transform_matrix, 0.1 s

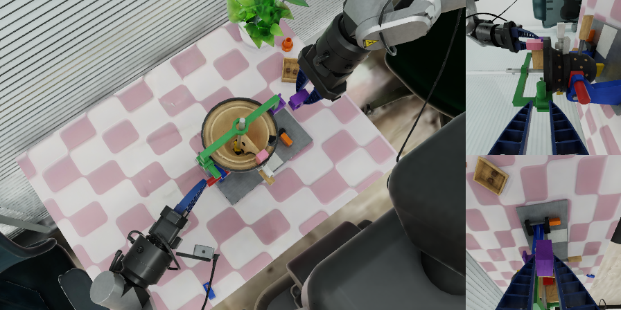R 361 -136 203, 5 26 -97, -100 8 -2, 24. L 337 160 174, 33 -94 1, 1 -1 -100, 23. Camera 153 208 1120, 20 -15 -97, -59 -81 0
right matrix: -0.076 -0.996 0.045 0.361 -0.963 0.085 0.257 -0.136 -0.260 -0.024 -0.965 0.203; gripper: 0.024
left matrix: -0.944 0.008 0.329 0.337 -0.329 -0.006 -0.944 0.160 -0.006 -1.000 0.009 0.174; gripper: 0.023

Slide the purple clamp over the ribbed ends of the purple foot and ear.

right matrix: 0.056 -0.998 0.009 0.352 -0.962 -0.052 0.267 -0.119 -0.266 -0.023 -0.964 0.187; gripper: 0.000
left matrix: -0.945 0.008 0.328 0.337 -0.328 -0.006 -0.945 0.161 -0.006 -1.000 0.008 0.174; gripper: 0.022
